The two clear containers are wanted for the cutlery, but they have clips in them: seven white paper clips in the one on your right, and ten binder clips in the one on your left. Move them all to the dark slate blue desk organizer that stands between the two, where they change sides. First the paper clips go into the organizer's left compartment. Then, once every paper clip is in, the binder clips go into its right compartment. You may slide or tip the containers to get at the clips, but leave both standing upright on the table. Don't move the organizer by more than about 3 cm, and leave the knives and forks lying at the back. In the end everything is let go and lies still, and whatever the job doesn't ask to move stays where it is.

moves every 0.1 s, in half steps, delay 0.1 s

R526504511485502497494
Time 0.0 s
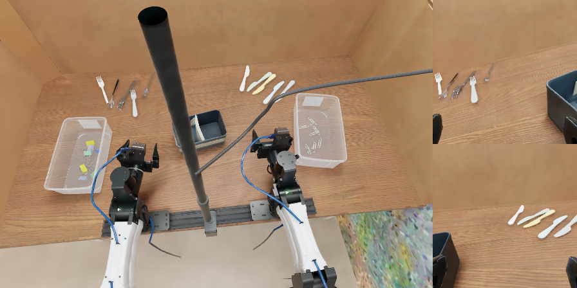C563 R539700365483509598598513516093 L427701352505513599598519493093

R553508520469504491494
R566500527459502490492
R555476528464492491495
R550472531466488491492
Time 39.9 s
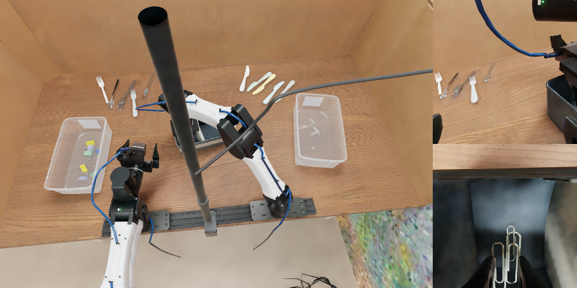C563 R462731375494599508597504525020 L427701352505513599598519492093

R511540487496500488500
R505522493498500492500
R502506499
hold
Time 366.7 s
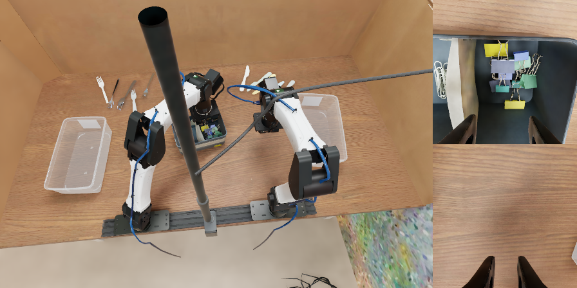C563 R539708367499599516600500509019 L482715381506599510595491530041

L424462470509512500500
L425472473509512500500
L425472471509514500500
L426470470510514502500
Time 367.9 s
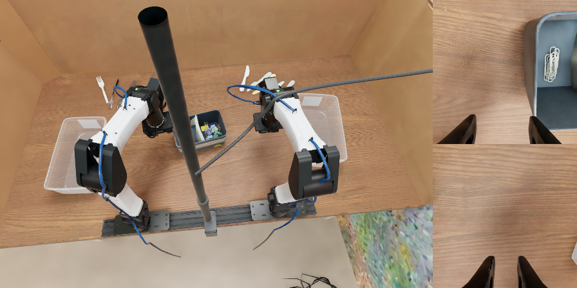C563 R539708367499599516600500509019 L441710365502600510597496522041

L429482471510518502500
L431482470510518502500
L460482483510516502500
L466484486509516500500
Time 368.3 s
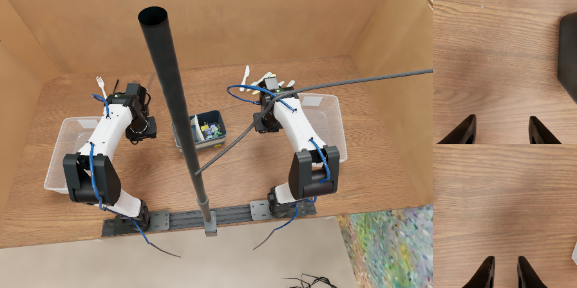C563 R539708367499599516600500509019 L427709360500599511598498519041

L468486485509514500500
L464486483509512500500
L473484487509512500500
L479486490509512500500
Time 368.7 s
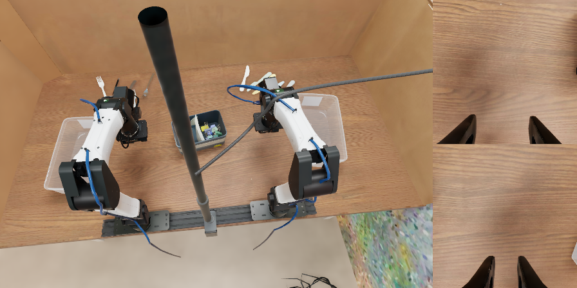C563 R539708367499599516600500509019 L420709357498599511599500516041

L485488492508510498500
L489488492508510498500
L493486495508508498500
L494486496508508498500
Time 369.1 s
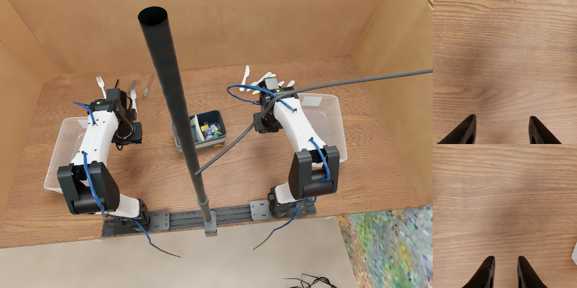C563 R539708367499599516600500509019 L416709355498599511599501513041

L494486496508508498500
L494486496508508498500
L500486496507506496500
L505488497507506496500
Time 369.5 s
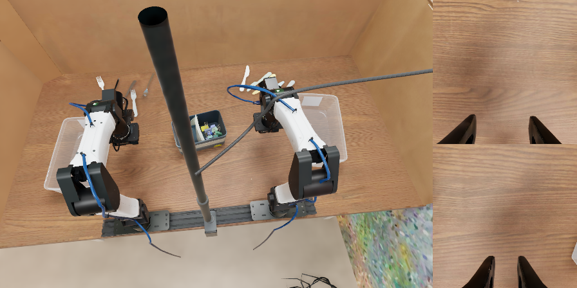C563 R539708367499599516600500509019 L414709355497599511599502512041

L509488500507504496500
L509488500507504496500
L509488500507504496500
L509488500507504496500
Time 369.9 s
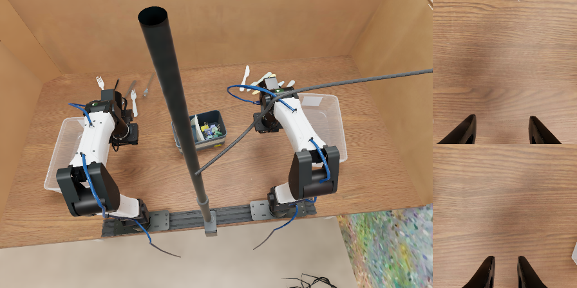C563 R539708367499599516600500509019 L413709354497599512599502511041

L509490500507504496500
L505494502
L503498501
hold
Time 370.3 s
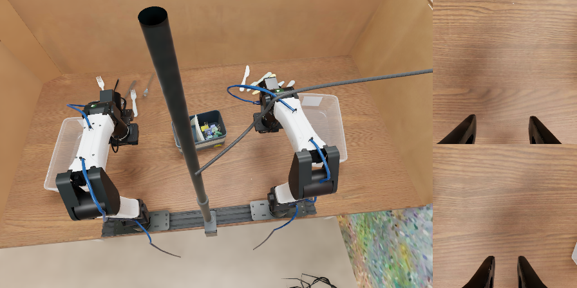C563 R539708367499599516600500509019 L414707354499599514600500510041

hold
hold
hold
hold
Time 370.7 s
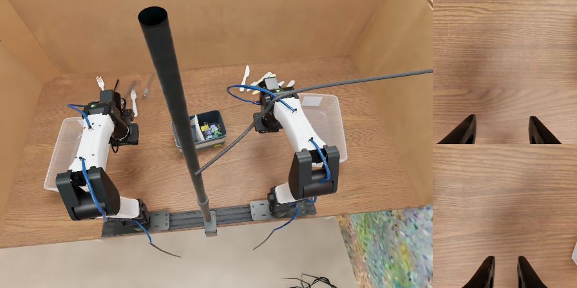C563 R539708367499599516600500509019 L414707354499599514600499509041

hold
hold
hold
hold
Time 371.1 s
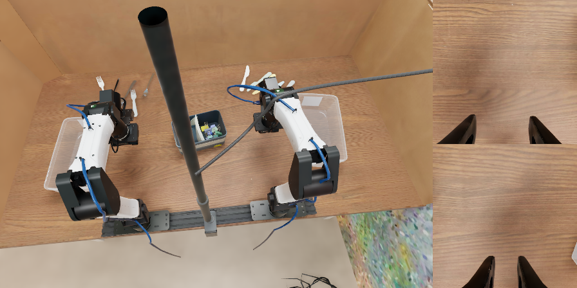C563 R539708367499599516600500509019 L414707354499599515600499509041

hold
hold
hold
hold
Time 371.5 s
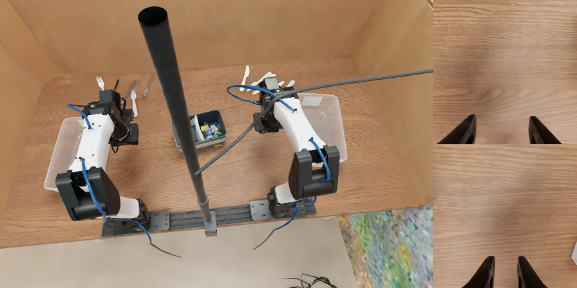C563 R539708367499599516600500509019 L414707354499599515600499509041

done
